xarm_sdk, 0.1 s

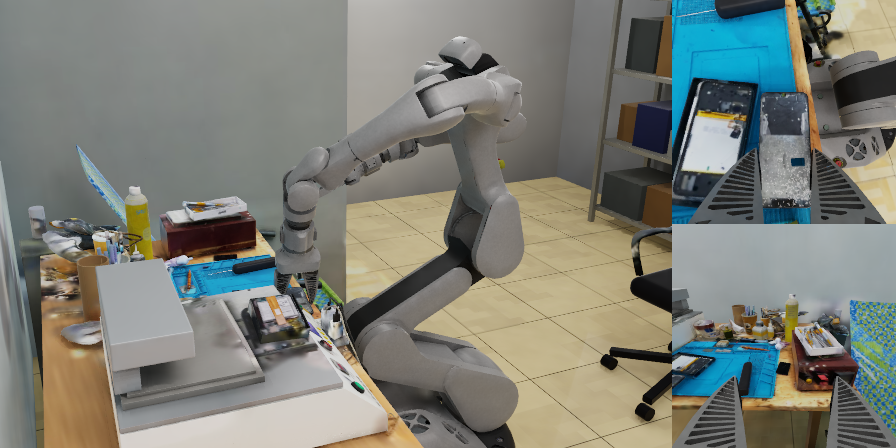R 356 -252 178, 93 1 -35, 1 -100 0, 119. L 512 155 34, -4 -31 -95, -99 10 1, 67. Camera 952 1694 814, -31 -89 -34, -94 33 0
right.set_servo_cartesian([356.1, -251.7, 177.7, 179.7, -69.2, 1.1])
right.set_gripper_position(842)
left.set_servo_cartesian([512.4, 154.6, 33.9, 179.7, -18.1, -95.9])
left.set_gripper_position(475)

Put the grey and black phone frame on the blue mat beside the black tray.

left.set_servo_cartesian([511.6, 154.6, 27.1, 179.8, -17.9, -96.3])
left.set_gripper_position(438)
